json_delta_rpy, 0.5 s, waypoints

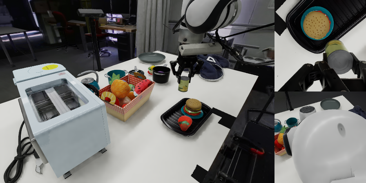R 475 -107 151, -4 -1 -100, 70 71 -4, 43. Camera 246 444 444, 58 -62 -53, -73 -68 0

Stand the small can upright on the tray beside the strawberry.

{"arm": {"position": {"x": -42.4, "y": 72.4, "z": -15.2}, "rotation": {"roll": 0.3, "pitch": -2.0, "yaw": -20.2}, "grip": 0.04}}
